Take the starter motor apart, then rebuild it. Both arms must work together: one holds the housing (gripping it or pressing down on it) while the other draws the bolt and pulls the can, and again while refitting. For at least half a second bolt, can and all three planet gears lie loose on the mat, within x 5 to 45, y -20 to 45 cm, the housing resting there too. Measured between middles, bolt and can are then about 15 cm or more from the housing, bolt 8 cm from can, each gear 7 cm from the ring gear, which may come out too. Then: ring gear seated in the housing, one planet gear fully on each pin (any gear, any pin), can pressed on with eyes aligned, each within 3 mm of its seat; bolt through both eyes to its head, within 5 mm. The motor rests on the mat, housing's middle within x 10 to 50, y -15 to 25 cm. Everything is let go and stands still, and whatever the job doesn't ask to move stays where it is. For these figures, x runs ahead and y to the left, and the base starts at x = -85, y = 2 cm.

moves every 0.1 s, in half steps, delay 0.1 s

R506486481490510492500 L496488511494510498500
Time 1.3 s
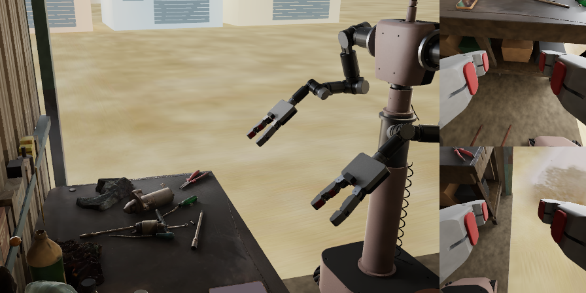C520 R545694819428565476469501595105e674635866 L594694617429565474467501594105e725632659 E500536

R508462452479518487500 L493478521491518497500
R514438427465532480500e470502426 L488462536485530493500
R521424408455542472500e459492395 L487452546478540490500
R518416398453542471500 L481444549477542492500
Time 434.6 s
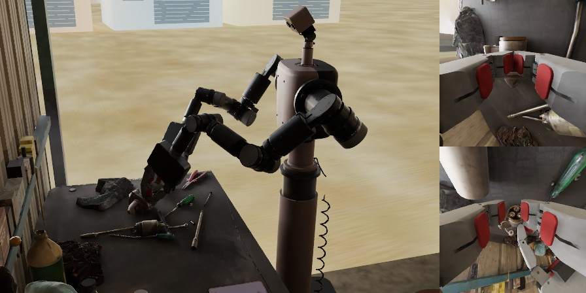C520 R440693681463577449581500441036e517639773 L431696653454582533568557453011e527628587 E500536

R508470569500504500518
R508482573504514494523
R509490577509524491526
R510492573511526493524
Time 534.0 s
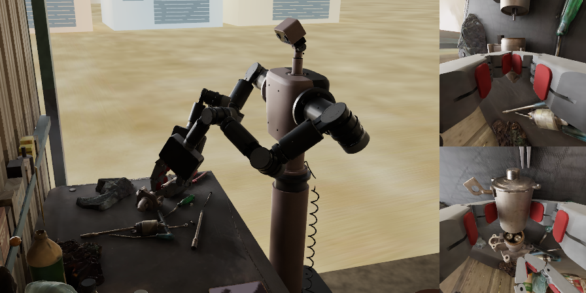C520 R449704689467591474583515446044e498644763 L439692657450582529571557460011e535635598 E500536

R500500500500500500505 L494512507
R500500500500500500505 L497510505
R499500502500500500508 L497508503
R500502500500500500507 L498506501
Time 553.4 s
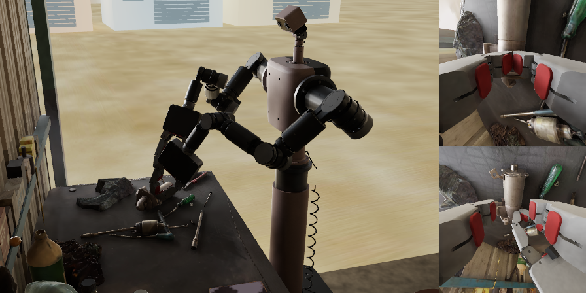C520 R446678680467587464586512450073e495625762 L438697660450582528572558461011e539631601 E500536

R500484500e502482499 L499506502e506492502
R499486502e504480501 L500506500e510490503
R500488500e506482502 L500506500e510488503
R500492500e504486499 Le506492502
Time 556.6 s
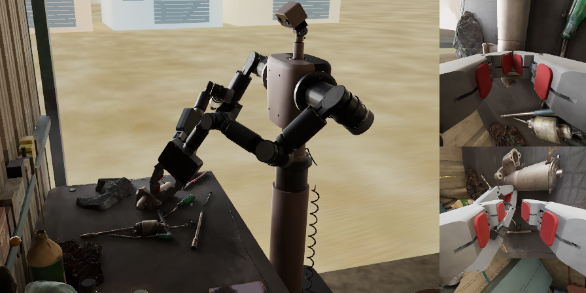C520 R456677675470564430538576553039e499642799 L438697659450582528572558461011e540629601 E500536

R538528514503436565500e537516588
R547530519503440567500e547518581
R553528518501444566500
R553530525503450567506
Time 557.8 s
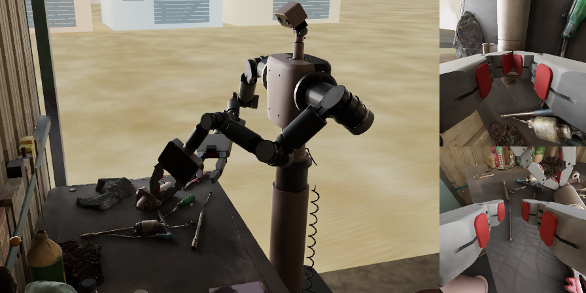C520 R487692686483539409402506521039e523645837 L438697659450582528572558461011e540629601 E500536

R507508506
hold
hold
R499500502500502500506
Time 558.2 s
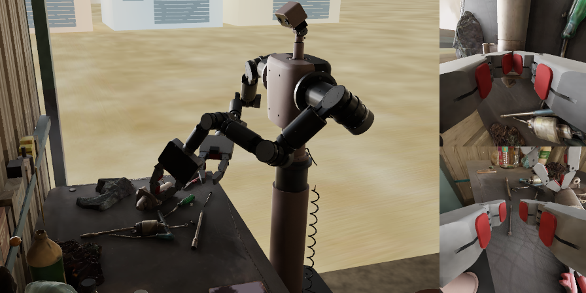C520 R489693688483539409402499518032e526645838 L438697659450582528572558461011e540629601 E500536

R499500502500502500505
hold
hold
hold
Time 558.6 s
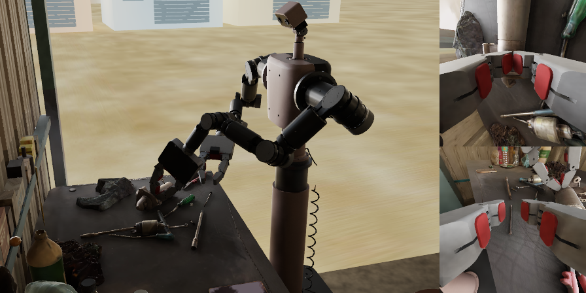C520 R489694688483539409402499518037e527646838 L438697659450582528572558461011e540629601 E500536

hold
R500498500500500500506
R500498500500500500506
hold
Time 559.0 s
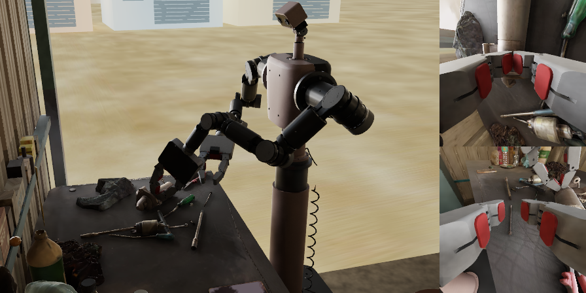C520 R489693688483539409402499518038e527646838 L438697659450582528572558461011e540629601 E500536

hold
hold
hold
hold
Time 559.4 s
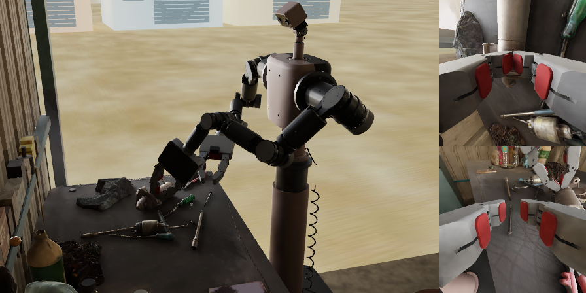C520 R489693688483539409402499518035e527646838 L438697659450582528572558461011e540629601 E500536

R501500502500500500505
R499500502500500500506
hold
hold
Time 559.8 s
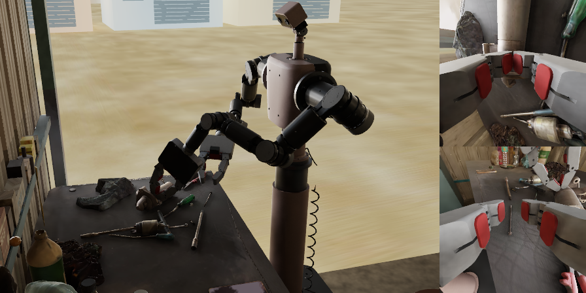C520 R489693688483539409402499518039e527646838 L438697659450582528572558461011e540629601 E500536

hold
hold
hold
R500500500500500500507
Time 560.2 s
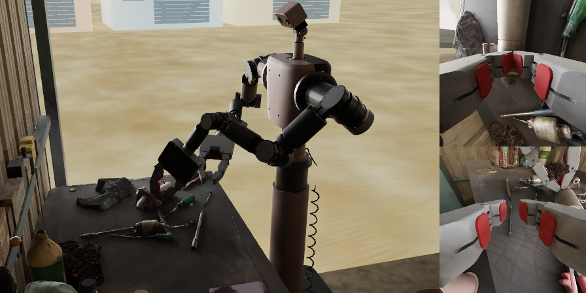C520 R489693688483539409402499518031e527646838 L438697659450582528572558461011e540629601 E500536

hold
hold
hold
hold
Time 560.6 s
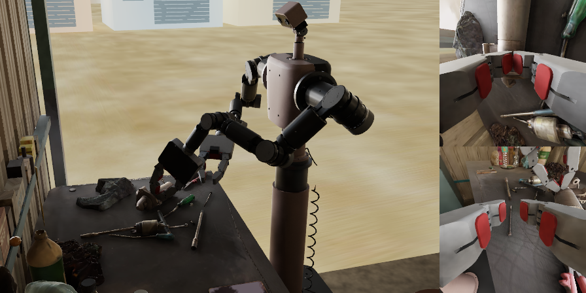C520 R489693688483538409402499518034e527646838 L438697659450582528572558461011e540629601 E500536

R499500502500500500506
R501500502500500500505
hold
hold
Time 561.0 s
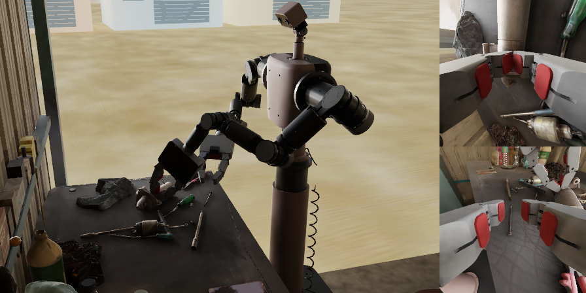C520 R489693688483538409402499518038e527645838 L438697659450582528572558461011e540629601 E500536

hold
hold
R500500500500500500505
R500500500500500500506
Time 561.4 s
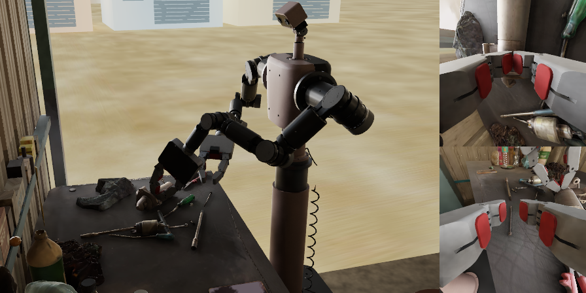C520 R489693688483538409402499518034e527645838 L438697659450582528572558461011e540629601 E500536

R499500502500500500505
hold
hold
hold
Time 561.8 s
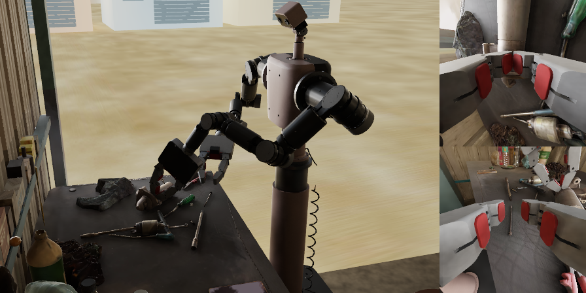C520 R489693688483538409402499518038e527645838 L438697659450582528572558461011e540629601 E500536

hold
hold
R500498500500502500505
R500498500500502500505
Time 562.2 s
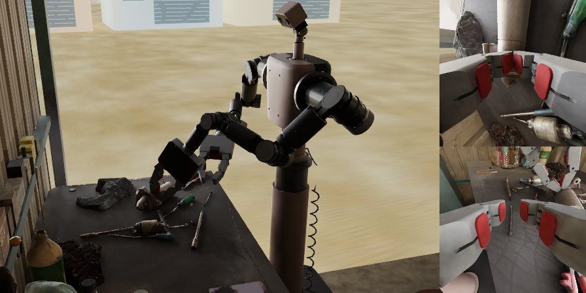C520 R489693688483538409402499518034e526645838 L438697659450582528572558461011e540629601 E500536

hold
hold
hold
hold
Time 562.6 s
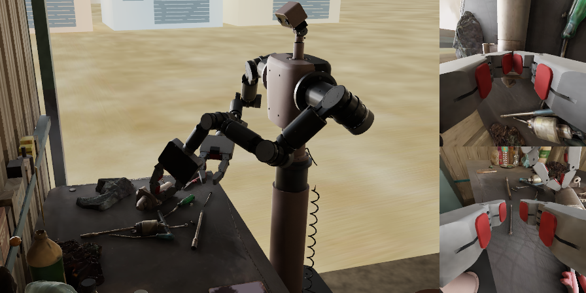C520 R489694688483539409402499518032e527646838 L438697659450582528572558461011e540629601 E500536

R500500500500500500506
R500500500500500500506
hold
hold
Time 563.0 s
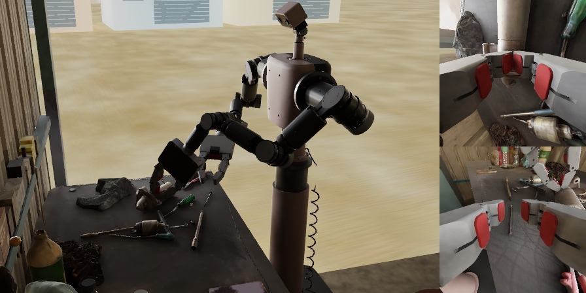C520 R489693688483539409402499518039e527646838 L438697659450582528572558461011e540629601 E500536

R503514505
R504526507
R506532508500500500496
R507532506
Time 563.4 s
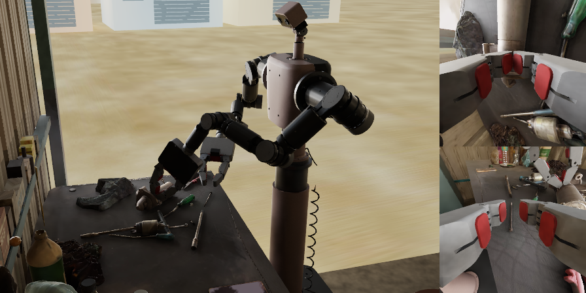C520 R490697689483538409402499518027e529647838 L438697659450582528572558461011e540629601 E500536

R507532506
R507532506
R503518505
R499504502
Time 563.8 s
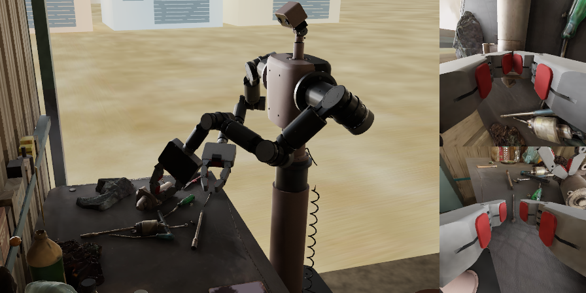C520 R491704690483539409402499518032e533649837 L438697659450582528572558461011e540629601 E500536

hold
hold
hold
hold
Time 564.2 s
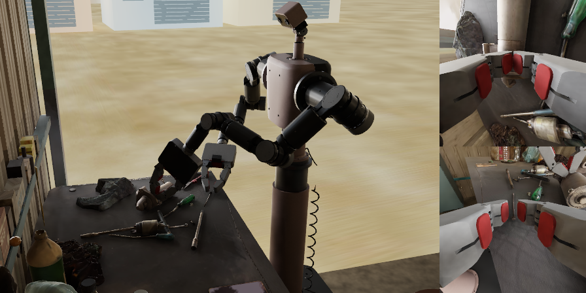C520 R491704690483539409402500518026e533649837 L438697659450582528572558461011e540629601 E500536

hold
hold
hold
hold
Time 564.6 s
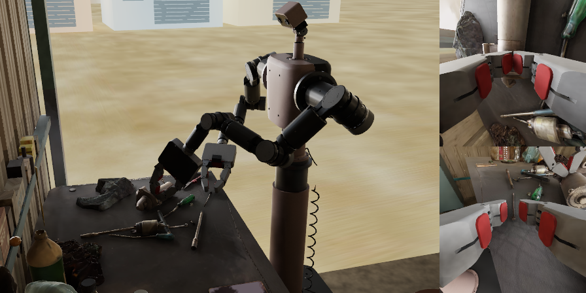C520 R491704690483539409402500518027e533649837 L438697659450582528572558461011e540629601 E500536

hold
hold
hold
hold
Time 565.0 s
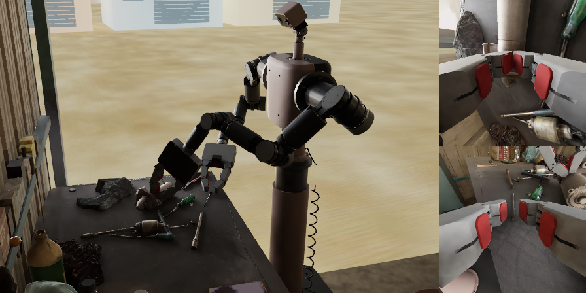C520 R491704690483539409402500518030e533649837 L438697659450582528572558461011e540629601 E500536

hold
hold
hold
hold
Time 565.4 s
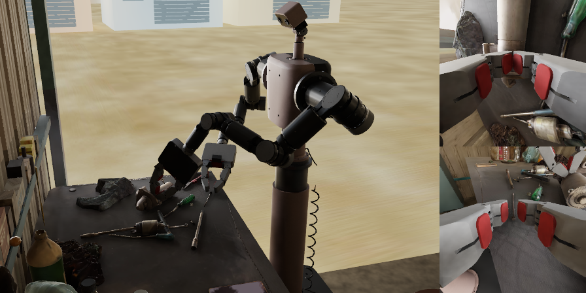C520 R491704690483539409402500518025e533649837 L438697659450582528572558461011e540629601 E500536

hold
hold
hold
hold
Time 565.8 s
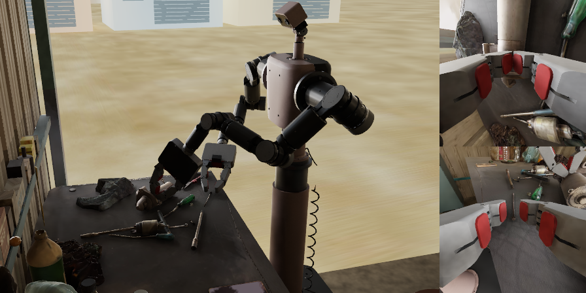C520 R491704690483539409402500518032e533649837 L438697659450582528572558461011e540629601 E500536

hold
hold
hold
hold
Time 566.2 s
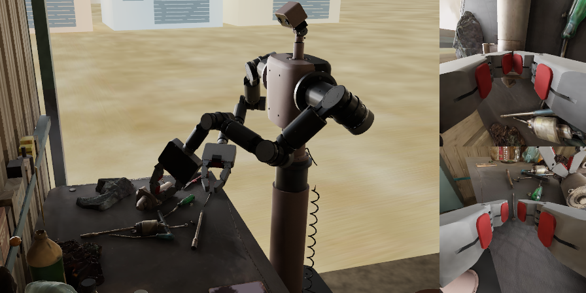C520 R491704690483539409402500518024e533649837 L438697659450582528572558461011e540629601 E500536

hold
hold
hold
hold
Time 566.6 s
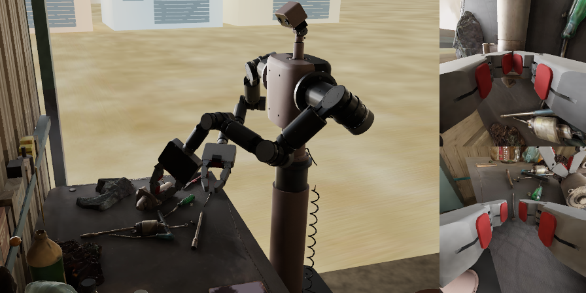C520 R491704690483539409402500518026e533649837 L438697659450582528572558461011e540629601 E500536

hold
hold
hold
hold
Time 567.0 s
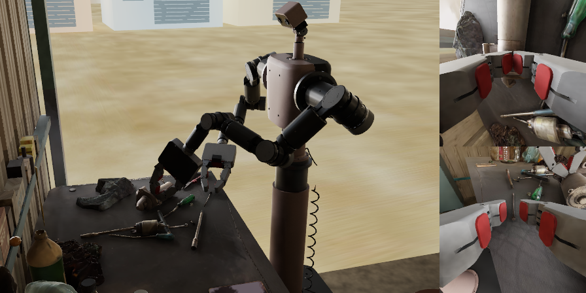C520 R491704690483539409402500518032e533649837 L438697659450582528572558461011e540629601 E500536

hold
hold
hold
hold
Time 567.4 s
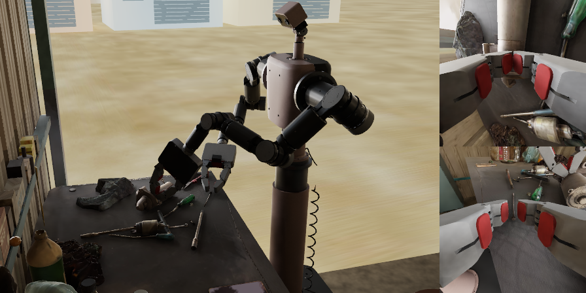C520 R491704690483539409402500518024e533649837 L438697659450582528572558461011e540629601 E500536

hold
hold
hold
hold
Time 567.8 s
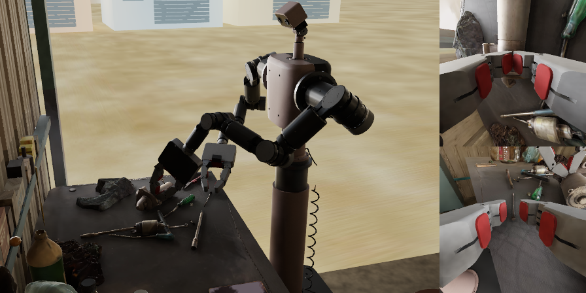C520 R491704690483539409402500518031e533649837 L438697659450582528572558461011e540629601 E500536

hold
hold
R500500500
R499504498
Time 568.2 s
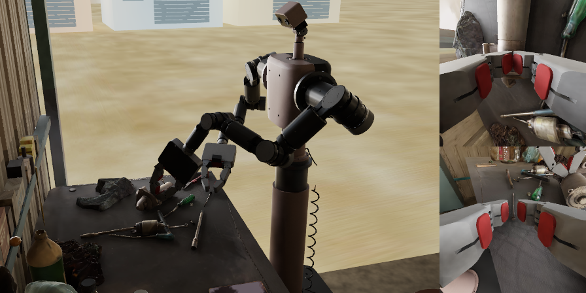C520 R491704690483539409402500518025e533649837 L438697659450582528572558461011e540629601 E500536

R497504497
R499504498500502500496
R500504500498502499495
R500504500
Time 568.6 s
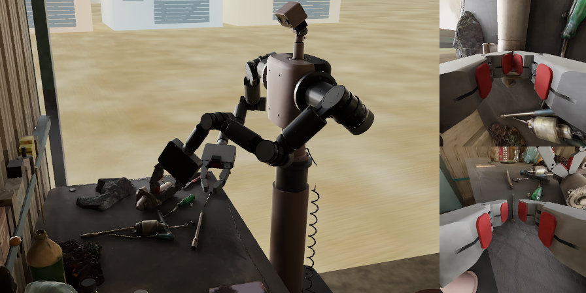C520 R491704689483538409402499519026e534650836 L438697659450582528572558461011e540629601 E500536

R500506500
R500504500
hold
hold
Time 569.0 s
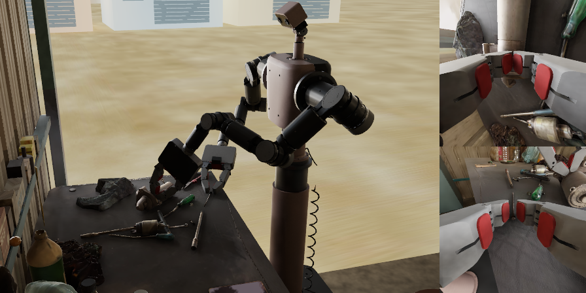C520 R491705689482538409402500519022e535650836 L438697659450582528572558461011e540629601 E500536

hold
hold
hold
hold
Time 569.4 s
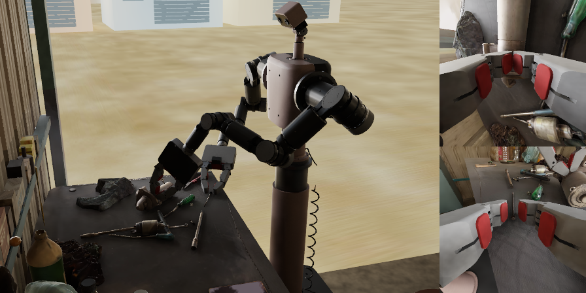C520 R491706689482538409402500519026e535650836 L438697659450582528572558461011e540629601 E500536

hold
hold
hold
hold
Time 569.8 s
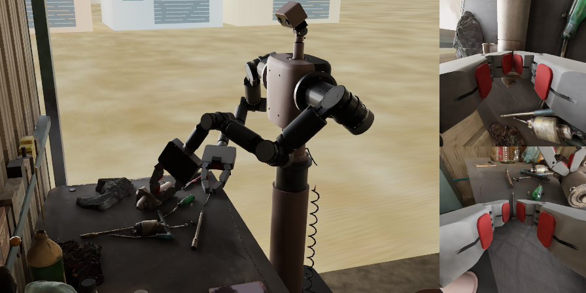C520 R491706689482538409402500519022e535650836 L438697659450582528572558461011e540629601 E500536

hold
hold
hold
hold
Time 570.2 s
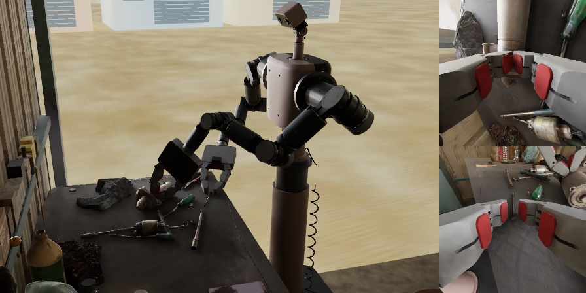C520 R491706689482538409402500519027e535650836 L438697659450582528572558461011e540629601 E500536

hold
hold
hold
hold
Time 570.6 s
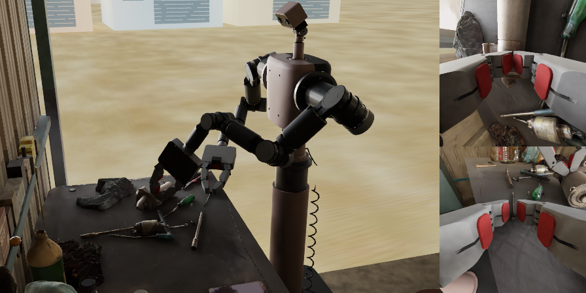C520 R491706689482538409402500519022e535650836 L438697659450582528572558461011e540629601 E500536

hold
R499500502500500500496
hold
hold
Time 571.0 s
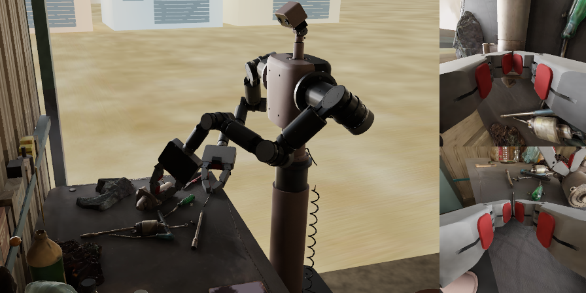C520 R491706689483538409402500519017e535650836 L438697659450582528572558461011e540629601 E500536

hold
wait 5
R499500502500500500496
hold
R500498500500500500507
